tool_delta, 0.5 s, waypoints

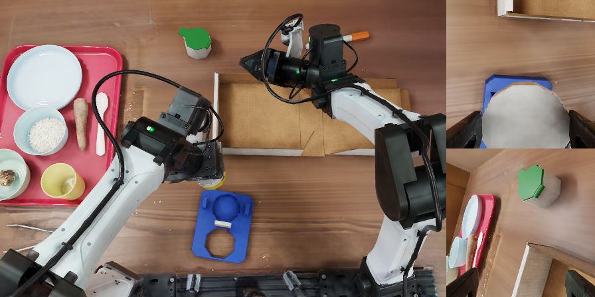R 61 782 430, -79 45 42, 57 78 25, 61. L -38 761 188, 32 95 6, 95 -32 3, 60. Camera 905, -1 96 29, 100 1 0

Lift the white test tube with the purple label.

R539551469472513538489 L442519543532518526459
